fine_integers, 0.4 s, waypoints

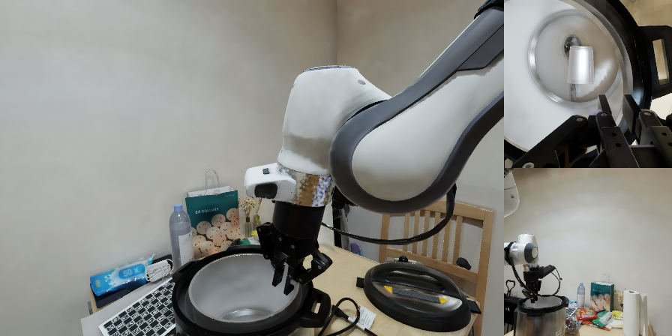R 493 206 269, 24 3 -97, -95 -20 -24, 20. Camera 201 468 535, 81 -57 -16, -58 -81 -5
49307,20575,26859,-22858,18669,-2495,2047

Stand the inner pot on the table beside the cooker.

47353,20259,26859,-22318,18598,-2680,1973
